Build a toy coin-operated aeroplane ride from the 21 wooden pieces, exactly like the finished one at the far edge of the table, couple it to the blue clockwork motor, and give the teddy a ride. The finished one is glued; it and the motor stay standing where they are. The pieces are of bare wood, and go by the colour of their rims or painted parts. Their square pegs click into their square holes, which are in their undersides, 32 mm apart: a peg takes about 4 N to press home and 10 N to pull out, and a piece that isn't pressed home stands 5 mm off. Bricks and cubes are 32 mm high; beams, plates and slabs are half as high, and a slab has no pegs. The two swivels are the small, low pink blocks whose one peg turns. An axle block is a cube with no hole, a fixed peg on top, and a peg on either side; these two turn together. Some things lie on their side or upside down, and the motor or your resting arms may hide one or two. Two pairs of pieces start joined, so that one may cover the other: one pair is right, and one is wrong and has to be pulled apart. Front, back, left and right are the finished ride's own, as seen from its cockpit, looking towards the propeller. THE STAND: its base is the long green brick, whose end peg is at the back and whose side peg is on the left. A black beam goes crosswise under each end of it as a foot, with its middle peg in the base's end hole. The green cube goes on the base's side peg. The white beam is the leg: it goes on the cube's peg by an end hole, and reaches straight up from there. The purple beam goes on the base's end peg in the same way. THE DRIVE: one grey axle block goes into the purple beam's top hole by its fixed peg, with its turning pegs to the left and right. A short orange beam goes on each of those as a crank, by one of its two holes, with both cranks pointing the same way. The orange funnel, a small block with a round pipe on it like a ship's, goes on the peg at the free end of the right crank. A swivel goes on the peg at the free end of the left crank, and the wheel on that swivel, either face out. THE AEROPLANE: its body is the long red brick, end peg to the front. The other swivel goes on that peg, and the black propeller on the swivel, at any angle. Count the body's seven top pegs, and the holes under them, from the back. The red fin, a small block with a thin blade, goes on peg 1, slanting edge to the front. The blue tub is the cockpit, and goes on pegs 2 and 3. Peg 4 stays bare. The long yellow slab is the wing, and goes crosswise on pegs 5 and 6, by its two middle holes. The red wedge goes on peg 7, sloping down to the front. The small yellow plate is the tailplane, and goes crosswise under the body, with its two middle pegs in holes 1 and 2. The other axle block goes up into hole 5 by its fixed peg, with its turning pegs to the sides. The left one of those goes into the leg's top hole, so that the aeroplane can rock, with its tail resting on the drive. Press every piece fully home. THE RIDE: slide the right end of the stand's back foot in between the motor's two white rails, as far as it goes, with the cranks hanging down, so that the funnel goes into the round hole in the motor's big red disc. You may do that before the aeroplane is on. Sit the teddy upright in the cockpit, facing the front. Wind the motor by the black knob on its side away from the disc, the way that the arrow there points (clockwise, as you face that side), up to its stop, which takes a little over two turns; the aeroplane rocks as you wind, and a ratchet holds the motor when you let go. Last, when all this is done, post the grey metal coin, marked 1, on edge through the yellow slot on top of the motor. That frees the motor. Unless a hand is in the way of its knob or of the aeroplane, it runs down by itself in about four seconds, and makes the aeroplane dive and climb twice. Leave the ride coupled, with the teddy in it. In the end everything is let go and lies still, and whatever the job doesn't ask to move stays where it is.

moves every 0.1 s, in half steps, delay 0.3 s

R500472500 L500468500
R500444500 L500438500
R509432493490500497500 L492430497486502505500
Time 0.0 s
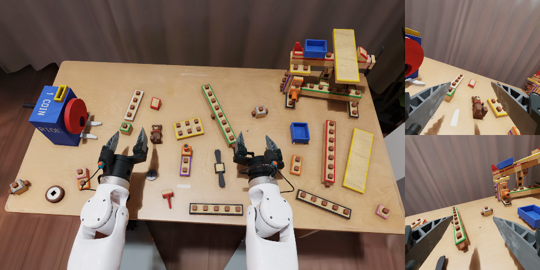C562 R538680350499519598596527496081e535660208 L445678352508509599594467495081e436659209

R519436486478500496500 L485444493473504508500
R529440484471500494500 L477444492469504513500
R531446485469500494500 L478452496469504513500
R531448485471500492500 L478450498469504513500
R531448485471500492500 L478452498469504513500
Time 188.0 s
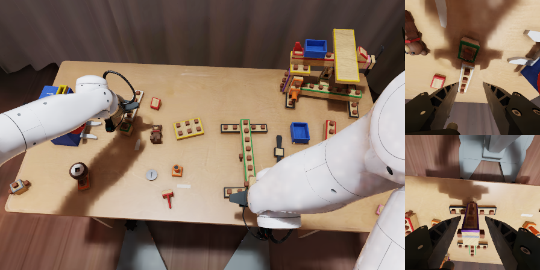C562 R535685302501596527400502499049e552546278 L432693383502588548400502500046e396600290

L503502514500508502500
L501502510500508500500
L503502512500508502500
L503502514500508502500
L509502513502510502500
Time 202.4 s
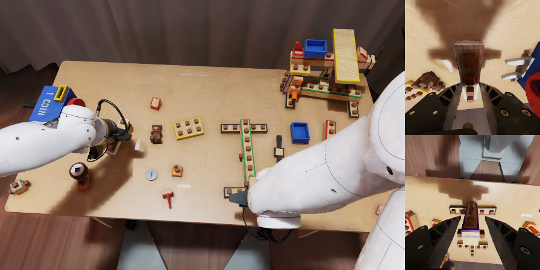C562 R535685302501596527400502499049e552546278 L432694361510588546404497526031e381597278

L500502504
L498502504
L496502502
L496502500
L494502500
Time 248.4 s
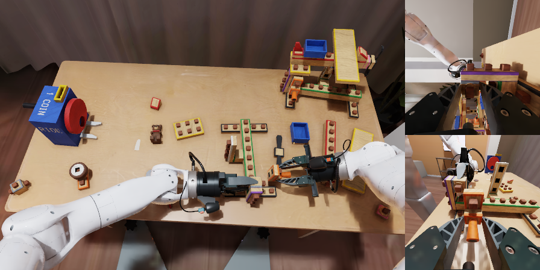C562 R553691320412547503500494600030e592607264 L537682312600499500501600500031e414645272

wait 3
R495500486504500498490
R490500475506500496490
R492496477
R495494482504502500490
R495498484e518496472
R493498485e516500473
R493498489504502500490
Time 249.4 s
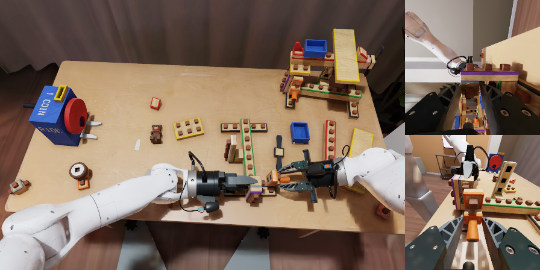C562 R552692316413549504500491600030e595604261 L537682313600499500501600500031e414645272

R495498490
R492496497
R486498499
R486498497
R494498499
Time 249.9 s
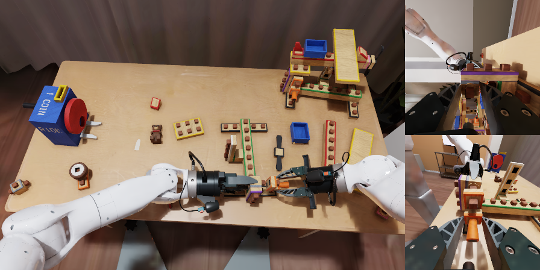C562 R551692313414550506500489599030e598603256 L537682313600499500501600500031e414645272

Re501506492
Re501508494
hold
hold
R498498502
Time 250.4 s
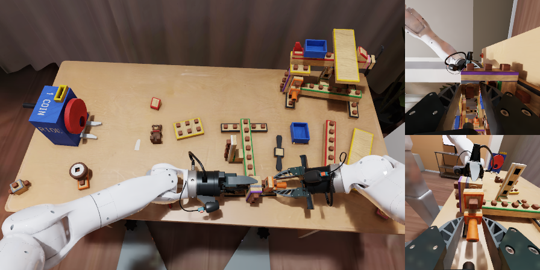C562 R549692313414550506500489599030e599603255 L537682313600499500501600500031e414645272

R498498502
hold
hold
hold
hold
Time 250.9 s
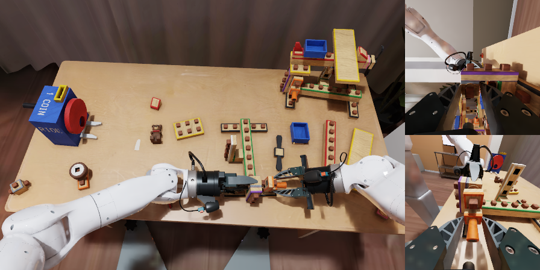C562 R549692313414550506500489599030e599603255 L537682313600499500501600500031e414645272

R498500502504498502490
R494498504506498501490
R492500503
R490498501
R490498501
R492498501
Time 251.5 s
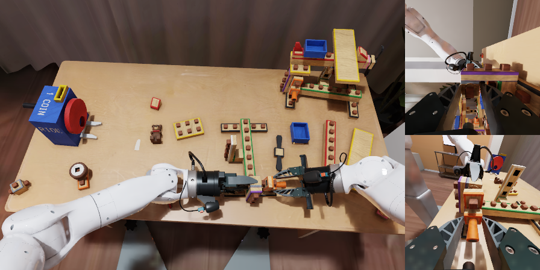C562 R548692313413549506500486599030e599604255 L537682313600499500501600500031e414645272

R494498500
Re501508494
Re501508494
hold
hold
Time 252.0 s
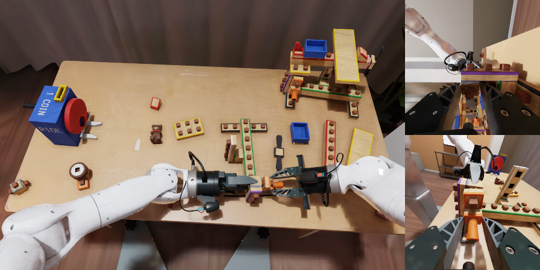C562 R547692313413549506499486599030e599603255 L537682313600499500501600500031e414645272

hold
R496500500498500502490
R494498500
R490500501
R488500501
R488498501
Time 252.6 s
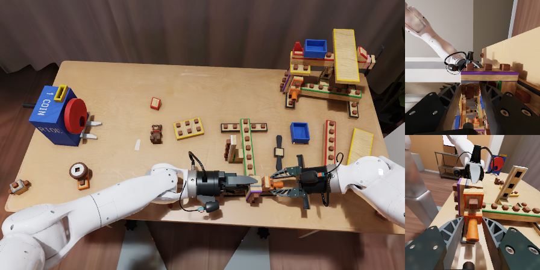C562 R546692313413549506500487599030e599604254 L537682313600499500501600500031e414645272

R486498499
R486498499
R486498499
R486498499
R488498499e500510496
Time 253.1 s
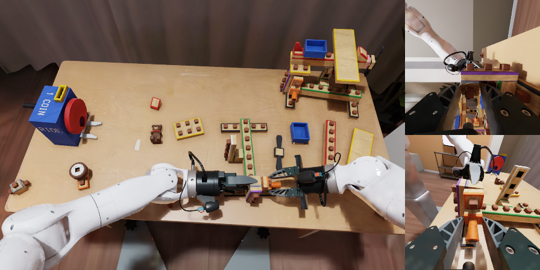C562 R545692313413549506500487599030e599604254 L537682313600499500501600500031e414645272

R494498500e500510496
R500498500
hold
R502498500
R504498500
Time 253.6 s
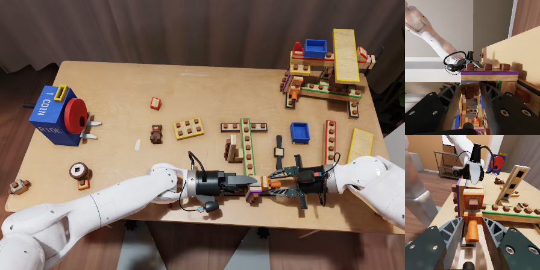C562 R545692313413549506500487599030e599605253 L537682313600499501501600500031e414645272

hold
hold
hold
hold
R494498500498500500490
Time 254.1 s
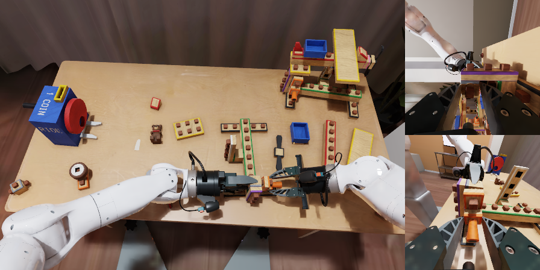C562 R546692313413549506500487599030e599605253 L537682313600499500501600500031e414645272

R492498499496500498490
R488498499
R488498501
R484496499
R480496500
R482496499
R484496499
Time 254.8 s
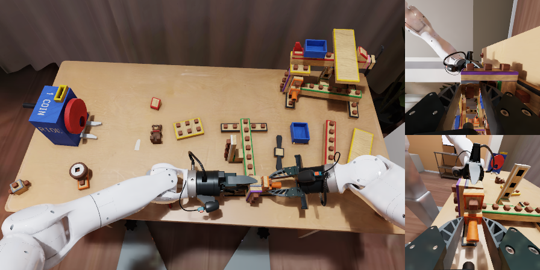C562 R545692313414550506500489599030e599605253 L537682313600499500501600500031e414645272

R482496499500498506490
R482496499501496510490
R484496499500498502490
R486496499501498492490
R490494499500498498490
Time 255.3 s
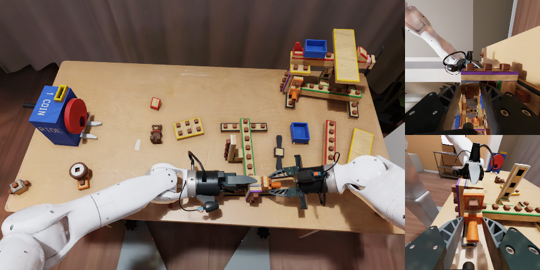C562 R545692313413550506501489599030e599605253 L536682313600499501501600500031e414645272

R492494499500498506490
R492496499500498506490
R492498499e498512498
R492498501e498510498
R492498501
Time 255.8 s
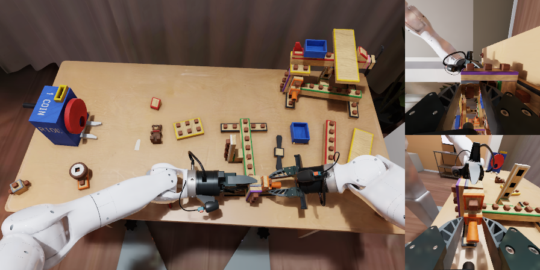C562 R545692313414550506501489599030e600605253 L537682313600499501501600500031e414645272

R492498499
R492496499
R492496501
R492498501
R492498501
R492496501
R492496501
R492498499
R492498499
R496496500
R500496500
R502498500
R504498500
hold
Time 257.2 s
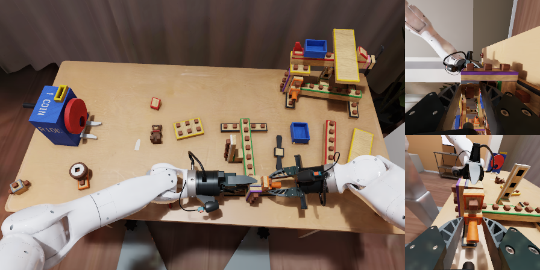C562 R545692313414550506500489599030e599606252 L537682313600499500501600500031e414645272

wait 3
R498500502
R494500500
R496500500500500500520
R496498500500500500520
R496498500500500500517
hold
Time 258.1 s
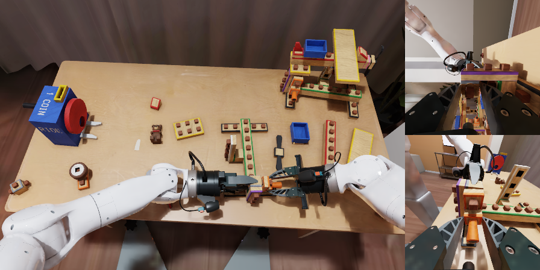C562 R545692313413550505500489599031e599606252 L537682313600499500501600500031e415645272

R504504502
R504504502
R504504502
hold
hold
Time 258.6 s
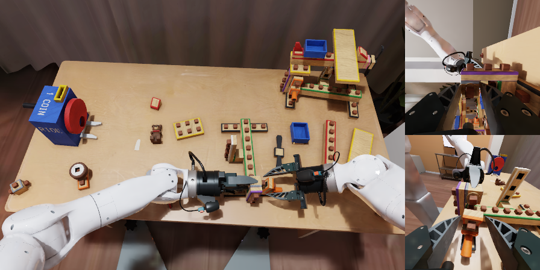C562 R544691313413549505499489599049e599606252 L537682313600499500501600500031e415645272

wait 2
R500496498497502508500
R502490498493504515500
R504490496488508521500
R502488496486510525500
R503492494488508521500
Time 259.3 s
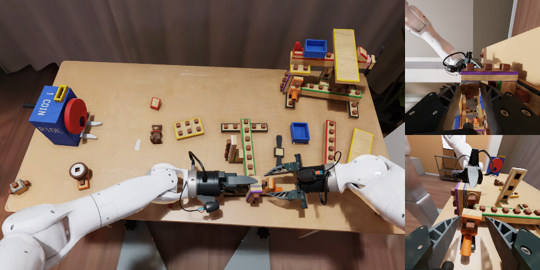C562 R545690313411545506502491600049e599607253 L537682313600499500501600500031e415645272

R502494496489506517500
R502496498495504510460
R500502498498500502460
R500500498500500500465
R500500500500500500471
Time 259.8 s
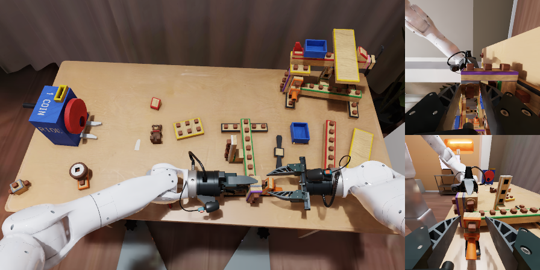C562 R545687313405530508509502600036e597611254 L537682313600499500501600500031e415645272

R500500500500500500471
R500500500500500500471
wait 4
R500490500502498500490
R500480500504498498490
R502480500511498489490
R504484500517496485490
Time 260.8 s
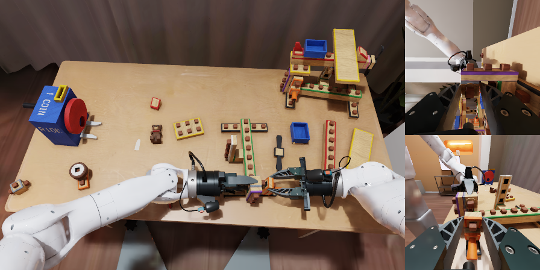C562 R545687312405530508509501600030e598610253 L537682313600499500501600500031e415645272

R504482498522494480490
R502482500526494478490
R502480500523494482490
R502482500519496484490
R500488502511498491490
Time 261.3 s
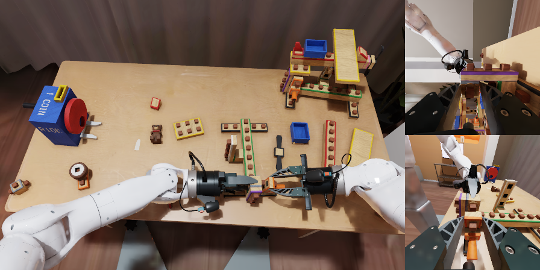C562 R545684312409541509504487599030e601605249 L537682313600499500501600500031e415645272

R500490502
hold
hold
hold
hold
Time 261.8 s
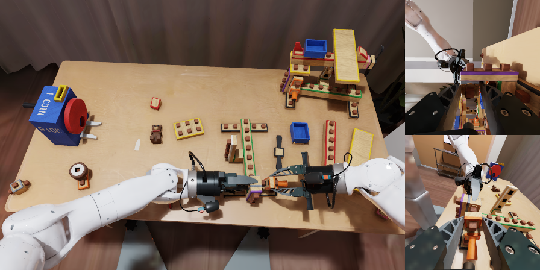C562 R546682312413548511499477597030e603601245 L537682313600499500501600500031e415645272

R498498500490500501490
R496498500480500500490
R494500502478500500490
R494500502478500500490
R496500502488500501490
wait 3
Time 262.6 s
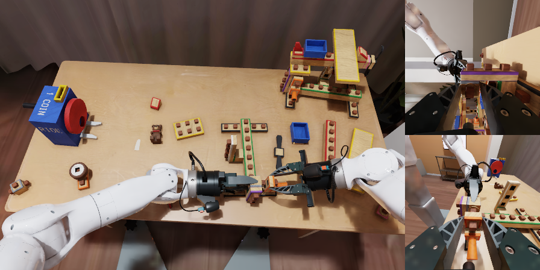C562 R545681312413549504500493600030e602601248 L537682313600499500501600500031e415645272

hold
R498502496
R498504496
R498504498
hold
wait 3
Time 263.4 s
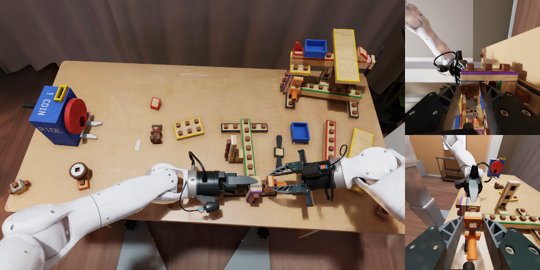C562 R544682312413549503500493600030e602601248 L537682313600499500501600500031e415645272

R500500498
R498500498
R494500499
R492500501
R492500499
R492500499
R492498499
R496498500
hold
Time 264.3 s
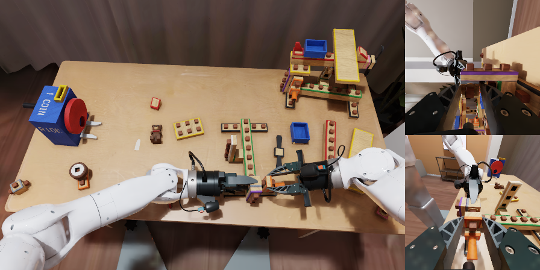C562 R543682312413549504500493600030e602601248 L537682313600499500501600500031e414645272

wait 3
R494498500496498500490
R492498499492498501490
R488498499
R490498501
R488498501
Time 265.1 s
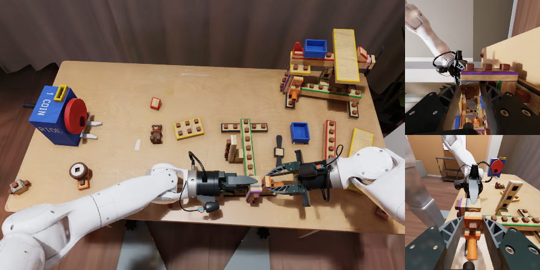C562 R542682312413549502500496600030e602601249 L537682313600499500501600500031e414645272

R486498499
R486498499
R486498499
R490498499
R492498499
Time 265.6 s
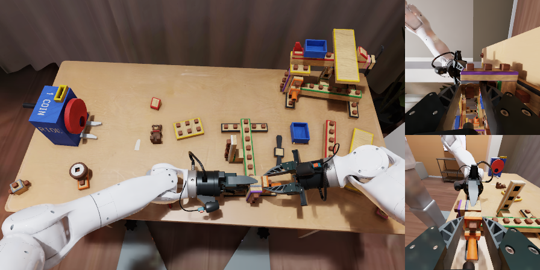C562 R541682312413549501500497600030e602601249 L537682313600499500501600500031e414645272

R498498498
R504496500
R504496500
R504498500
R506500500
R506500500
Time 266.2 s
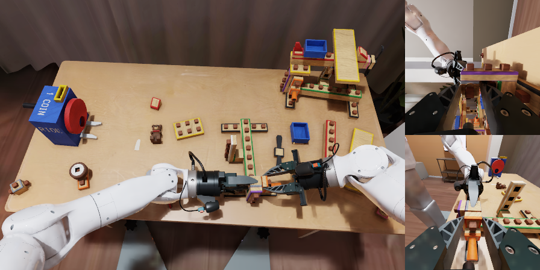C562 R541682312413549501499497600030e601601250 L537682313600499500501600500031e415645272

R504500502
R504500502
R504500502
R504500502
R504500502
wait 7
L498500500500498500514
L498500500500498500514
L498500500500500500512
L504496498
